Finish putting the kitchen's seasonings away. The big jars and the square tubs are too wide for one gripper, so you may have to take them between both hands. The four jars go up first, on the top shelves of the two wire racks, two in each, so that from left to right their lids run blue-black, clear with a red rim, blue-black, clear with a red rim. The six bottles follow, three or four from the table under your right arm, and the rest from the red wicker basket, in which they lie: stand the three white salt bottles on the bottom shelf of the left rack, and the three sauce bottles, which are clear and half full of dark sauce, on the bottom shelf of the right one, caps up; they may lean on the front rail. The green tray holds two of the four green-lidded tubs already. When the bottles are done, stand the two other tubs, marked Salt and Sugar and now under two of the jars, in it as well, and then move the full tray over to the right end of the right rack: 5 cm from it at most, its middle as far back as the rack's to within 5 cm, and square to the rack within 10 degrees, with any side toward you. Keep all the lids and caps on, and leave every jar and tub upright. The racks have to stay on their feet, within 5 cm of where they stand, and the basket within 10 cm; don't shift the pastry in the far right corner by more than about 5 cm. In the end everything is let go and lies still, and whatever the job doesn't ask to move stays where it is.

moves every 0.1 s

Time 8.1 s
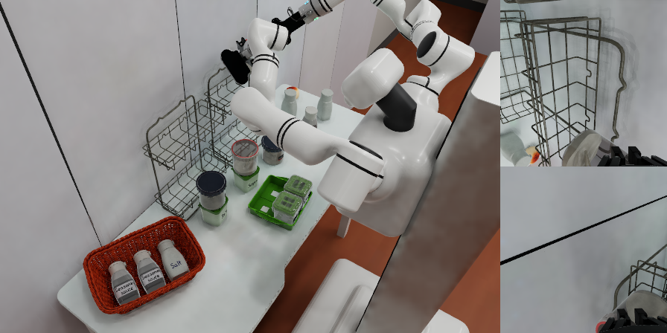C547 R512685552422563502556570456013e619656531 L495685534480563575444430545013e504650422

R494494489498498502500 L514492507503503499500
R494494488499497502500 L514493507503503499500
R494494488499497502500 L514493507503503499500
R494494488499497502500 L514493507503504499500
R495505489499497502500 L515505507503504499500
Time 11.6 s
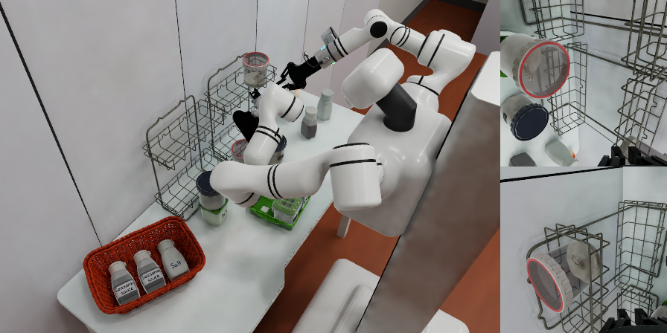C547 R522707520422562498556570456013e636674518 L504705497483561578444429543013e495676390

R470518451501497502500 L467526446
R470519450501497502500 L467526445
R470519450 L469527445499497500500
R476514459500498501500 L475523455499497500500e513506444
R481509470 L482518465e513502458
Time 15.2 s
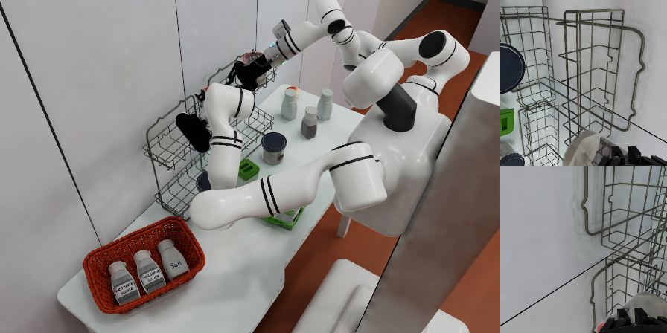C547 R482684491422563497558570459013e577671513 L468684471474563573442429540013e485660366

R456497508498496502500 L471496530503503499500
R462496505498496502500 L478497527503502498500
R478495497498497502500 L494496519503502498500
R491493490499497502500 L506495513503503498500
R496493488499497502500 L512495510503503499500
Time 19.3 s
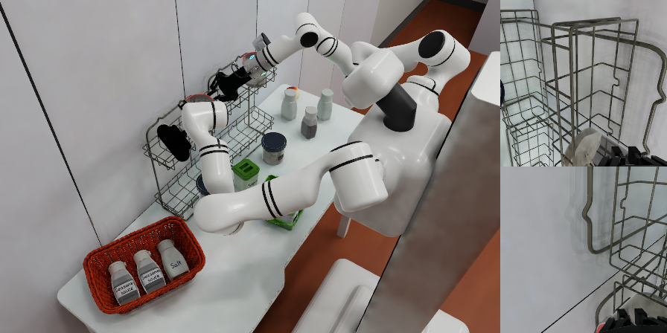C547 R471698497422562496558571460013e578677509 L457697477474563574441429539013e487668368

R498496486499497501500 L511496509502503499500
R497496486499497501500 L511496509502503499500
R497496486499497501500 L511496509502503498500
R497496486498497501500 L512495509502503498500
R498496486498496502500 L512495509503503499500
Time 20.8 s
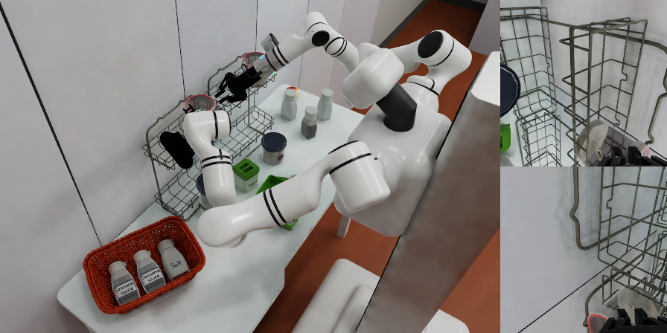C547 R479696493421561493558571460013e583680509 L464696470478561576442429540013e490670359

R547505465501499500500 L541504457500498500500
R528519458500497500500 L523520448499496500500
R505531456500496500500 L502534444499495500500
R489537453499495500500 L487541443499493500500
R482537454499494500500 L485542446499493499500
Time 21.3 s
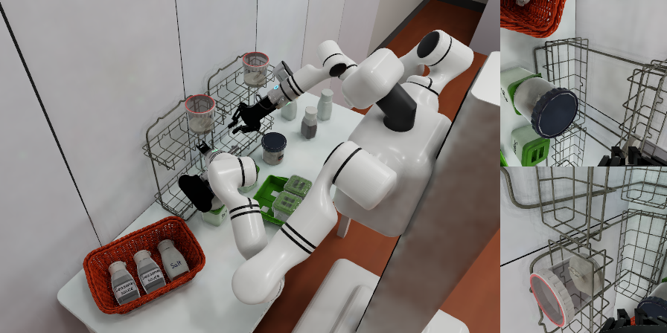C547 R486709472422561488561571465013e588690501 L470708446473561575441428537013e506676337

R483531464499495500500e496504491 L486535457500493498500
R487523472499497500500e496498500 L489528466500494497500
R493510490 L496515483500497498500
R497502498 L499506494
hold
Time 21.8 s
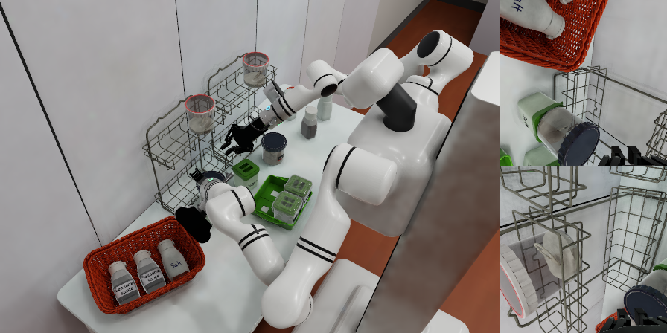C547 R482717463423561485562571467013e587691499 L467717435469562573438429534013e518678329

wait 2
R497514500 L499514502
R495529501 L497529504
R495543501 L496542505
R493546500e509503501 L495546506
R495540498e505500503 L498539505
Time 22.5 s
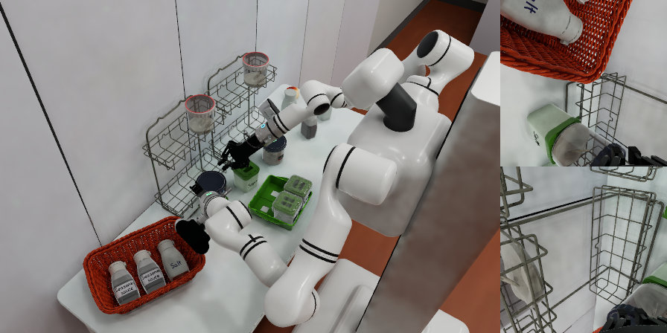C547 R479734462423562485563570466013e590694497 L465734437470562573438429534013e521684333

R497529501 L501530505
R497513495 L504514507
R497503488 L508503509
R496496485e489494502 L509497511
R496497485e488492505 L510498512
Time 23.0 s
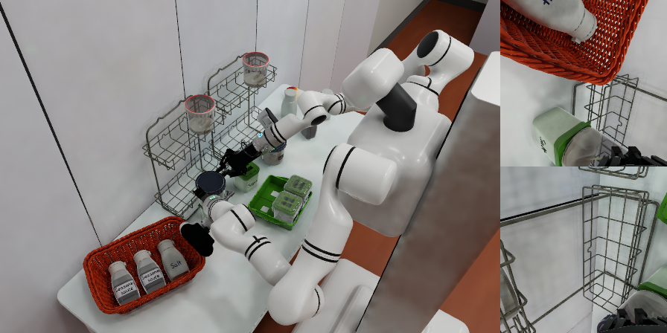C547 R477739461423562487562570465013e589693496 L466739439468562571438429533013e523688336

R497497486 L511498511
R499497486499497501500 L511498510502502499500
R500484485498497501500 L512485509502503498500
R500471485498497501500 L511472509502502498500
R497456484498497502500 L507458509503503499500
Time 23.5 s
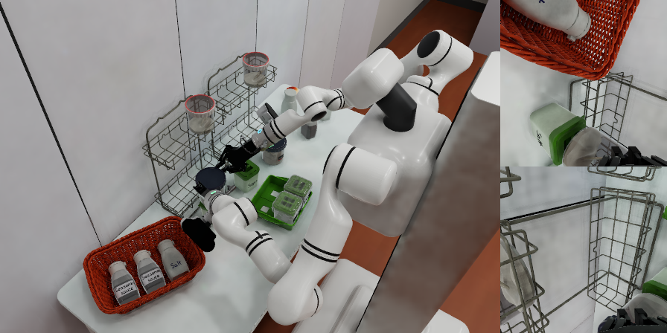C547 R477734461423563489563570466013e585690498 L466733439468563571437430534013e522686336

R498452482498498502500e480481512 L506454508502504500500
R497444480498498502500e474475510 L506445506502504500500
R496437479499498502500 L506439504502505500500
R496434478499499502500 L505436504502506500500
R497435476499498502500 L506437502502506499500
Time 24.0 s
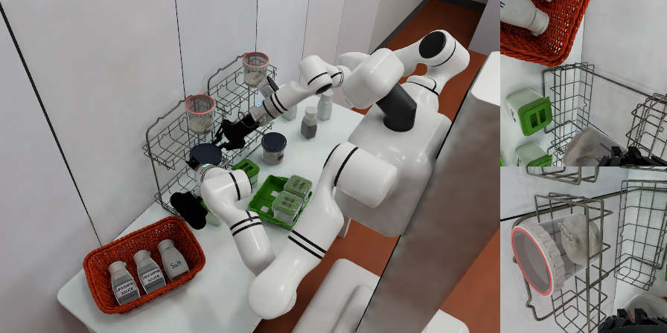C547 R476707459423563492561570463013e572678500 L464706437470562572438430535013e509673332

R495436478499498502500 L504437504502506500500
R493437479499498502500e469456496 L502439505501506500500
R480449489499498502500e476459498 L489450515501506499500
R468460499499498502500 L477462524502506499500
R459477508499498503500 L470478532503505499500
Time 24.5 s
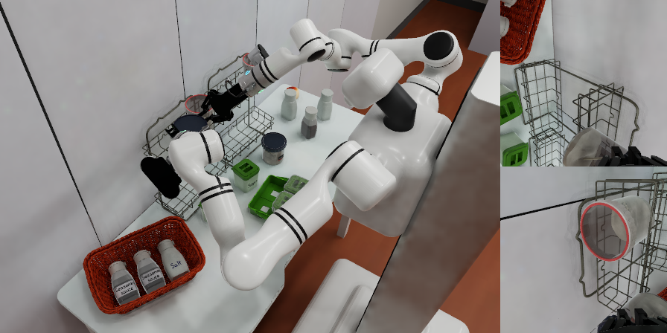C547 R466685461422563495560570461013e560661499 L454684440473563573440430538013e496657337

R456489511499498503500 L467490536503505499500
R461496509498499502500 L472496534502504499500
R467495506498499502500 L478495531503504499500
R481494496498497502500 L492495521503503499500
R493493489498497502500 L505495514503502498500
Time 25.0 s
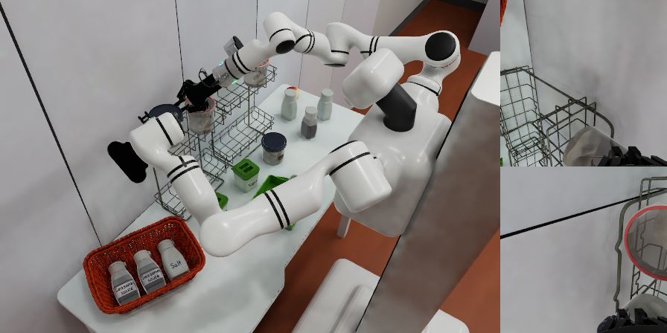C547 R452685470422563497559571460013e557656497 L439684449475562574441429539013e488656349

R498493486497497502500 L509495510502503499500
R498493486497497502500 L509496509502503499500
R498493485498497502500 L510496509502503499500
R498494485498497502500 L510496509502503499500
R498494486498497502500 L510496509502502499500
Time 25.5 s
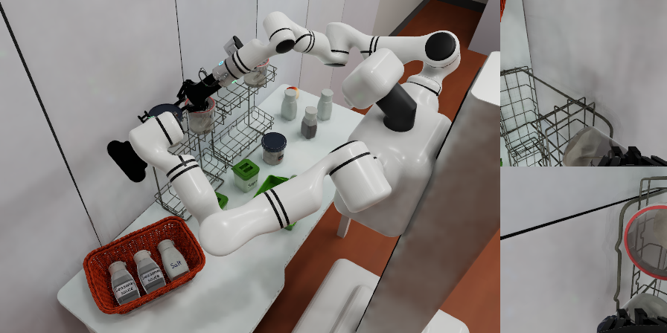C547 R452685470422563497558570460013e557656497 L439684449475563574441429540013e488655350

R498494486498496502500 L510496509502502499500
R498494486498496502500 L510496509502503499500
R497494485498497502500 L510496509502503499500
R497493485498497502500 L510496509502503499500
R497493486498497502500 L510496509502503498500
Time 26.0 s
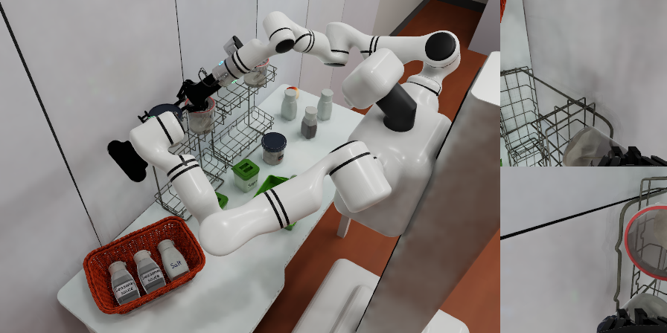C547 R452685470422563497559570460013e557656497 L439684449474563574441429540013e488655350

R498494485498497502500 L510496509502503498500
R498494485498497502500 L510496508503503499500
R498493485498497502500 L511496508503503499500
R498493485498497502500 L511496508502502498500
R498494486498497502500 L510496509502502498500
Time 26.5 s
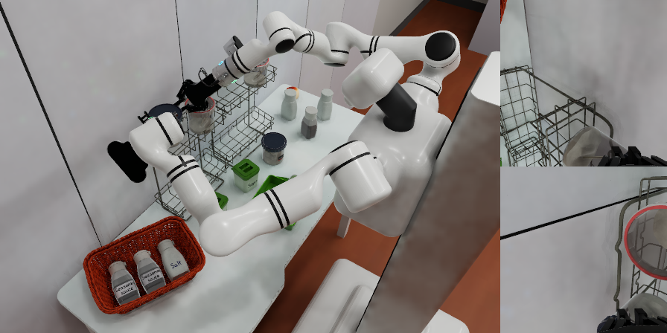C547 R452685470422563497559570460013e557656497 L439684449475562574441430539013e488656349

R498494486498497502500 L510496509502503499500
R498494485498496502500 L510496509502503500500
R498494485498496502500 L510496509502503499500
R498493485498497502500 L510496509502503499500
R497493485498497502500 L510495509502503499500
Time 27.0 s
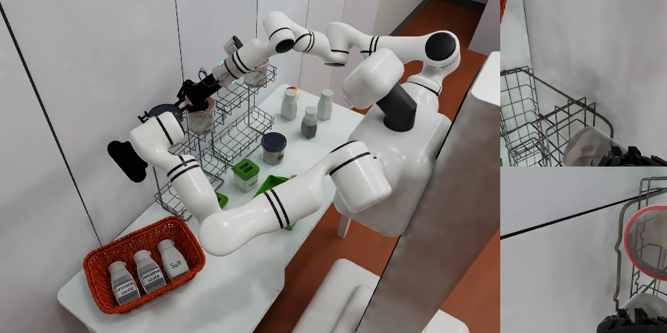C547 R452685470423563497559570460013e557656497 L439684449474563574441429540013e488655350

R497493486498497502500 L510495509502503499500
R497493486498497503500 L510496509502503499500
R498493485498497503500 L510496509502503499500
R498493485498496502500 L510496508502503499500
R498494485498496502500 L510496508502502498500
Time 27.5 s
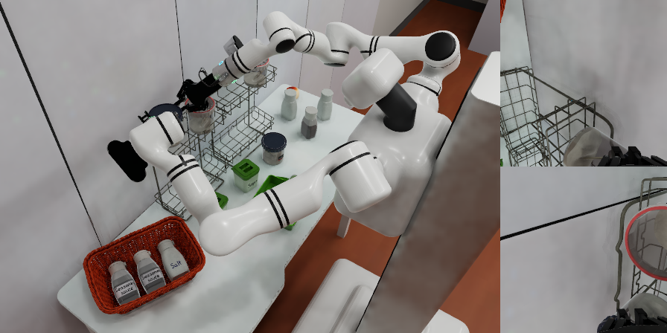C547 R452685470422563497559571460013e557656497 L439684449475563574441429540013e488655350

R498494485498497502500 L510496508502502498500
R497494485498497502500 L510495509502503499500
R497494485498497502500 L509495509502503499500
R498494485498497502500 L509495508502503499500
R498494485498497502500 L510496508503503499500
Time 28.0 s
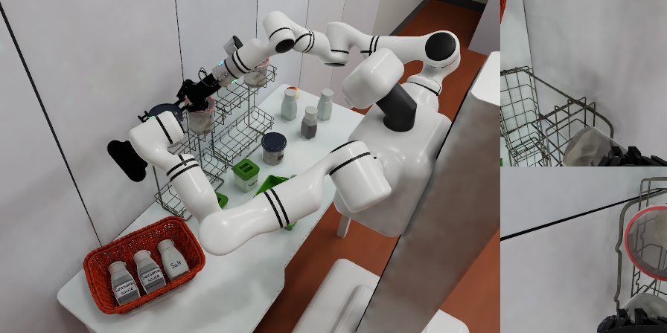C547 R452685470422563497559570460013e557656497 L439684449475563574441429540013e488656350

R498504485498496502500 L511507508503503499500
R499515485498496502500 L511519509502502499500
R500522485498497502500 L511525509502502498500
R499521485498497502500 L510524509502502498500
R498515484498497502500 L510518508502502498500
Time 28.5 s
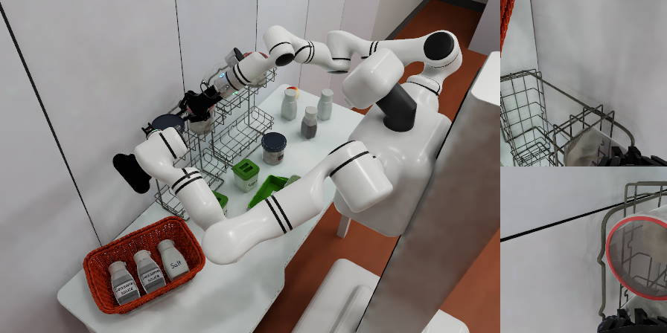C547 R452695470422563497559571460013e559662497 L439694450475563574441430540013e490662349

R498510484497497502500 L510513508502503499500
R497502485497497502500 L509505508502503499500
R497498485498496502500 L509500508502502498500
R498496484498496502500 L510498508502502498500
R498496484498497502500 L510498508502502499500
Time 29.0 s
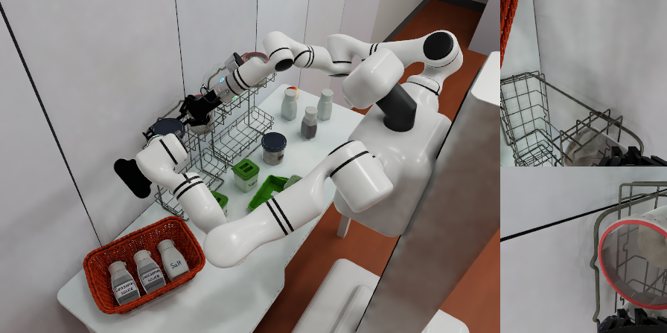C547 R452697471422563497558571460013e560664497 L439697450475562574442429539013e491664349

R499496484498497502500 L510498508502502499500
R499496484498497502500 L510498508502503499500
R499496484497497501500 L510498508502503498500
R499496484498497501500 L510498508502502498500
R499496484498496501500 L510498508502502498500
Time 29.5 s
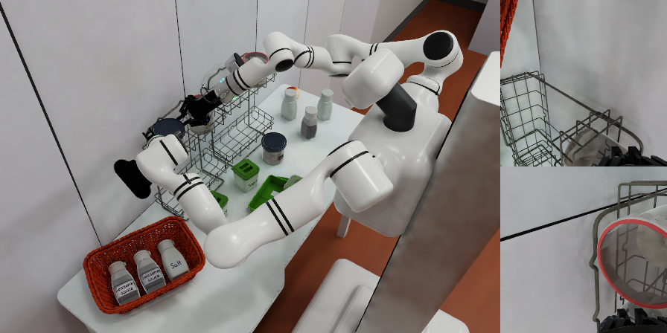C547 R452697470422562497558571460013e560664497 L439697449474562574442429539013e491664349

R499496485498496502500 L510498508501503499500
R498496485497497502500 L510498508501503498500
R499496485498497501500 L510498509502502498500
R499496485498497501500 L511498508502502498500
R499496485498497501500 L511498508502503499500
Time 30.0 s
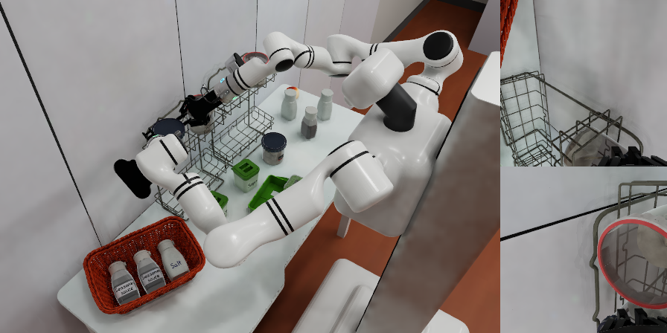C547 R452697470422562497558571460013e560665497 L439697450474562574441429539013e491664349

R498496485498497501500 L511498508501503499500
R501497491498497501500 L506499504501503498500
R504498496498497502500 L502499500502503499500
R505500502498497502500 L498500496
R505501508 L494501493
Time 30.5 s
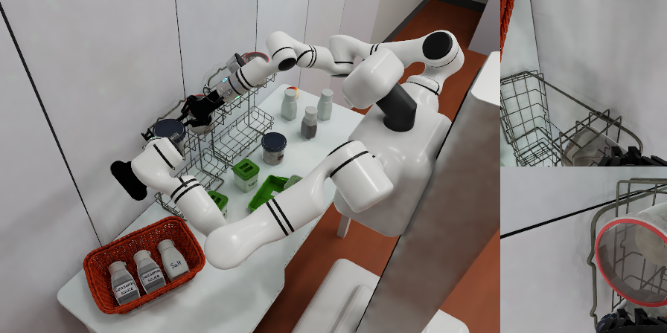C547 R453697470421561493558571461013e562666499 L438697449477561576443428540013e492664347

R516501500 L508501486
R528499488 L524500479
R543501478 L540501471
R553502476 L548503466
R554513498 L550515489
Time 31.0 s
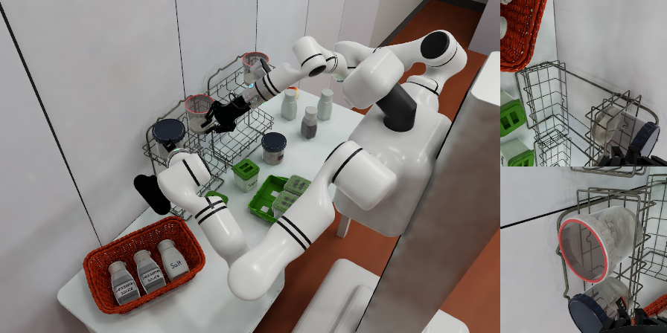C547 R472697462421560492558571461013e570673503 L456697439477561576442429539013e501667337

R550522522500501499500 L547524514
R546530544500503498500 L544526534
R542530547 L538526541500501500500
R541531550 L537524546e496528535
R541531549500503499500 L538524547501502501500
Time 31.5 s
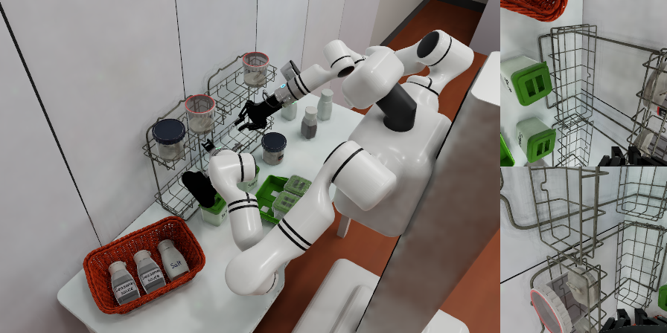C547 R493710481421561493558571461013e597682514 L476711456478562575441430540013e503679345

R542532549500503499500 L539524547501503502500
R542531548 L540524547
R543532549 L540524547
R543531549e565484499 L539525546
R543531549499503499500e556478498 L540525546
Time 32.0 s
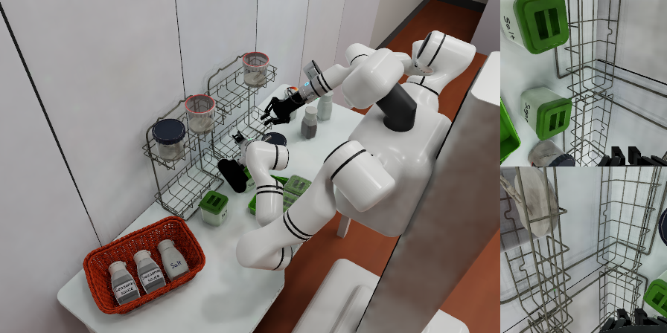C547 R512724504421560493558572461013e630678517 L495725478478562576443429541013e511694366

R543530548499504499500 L541525546
R544531548499503499500 L541525546501502499500
R540527544 L541525546e517505538
R526515534499504499500 L525514528e501498523
R517509526499504500500 L517507520
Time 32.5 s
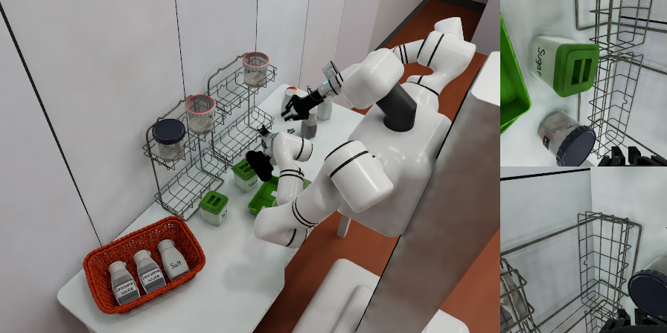C547 R529736523421561495557572460013e644664520 L511736497480561577443429541013e520699383

R518512521 L513511519
R514511512497502499500 L514508514
R506505500497501499500 L507501506e496497506
Le492496502
L498501500
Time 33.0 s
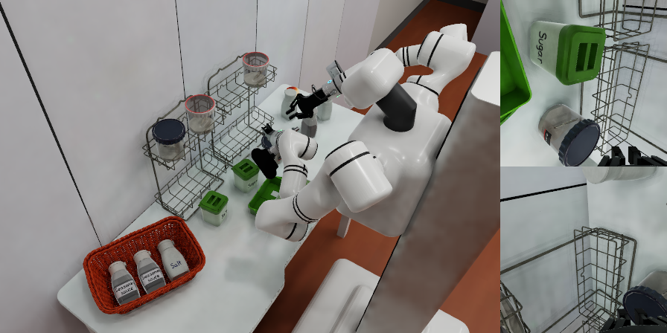C547 R533739527421561496557571459013e646668517 L514738501480561577443429541013e521699387

hold
hold
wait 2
R497514500 L498514502
R493529501 L496528504
R490541498 L495541504
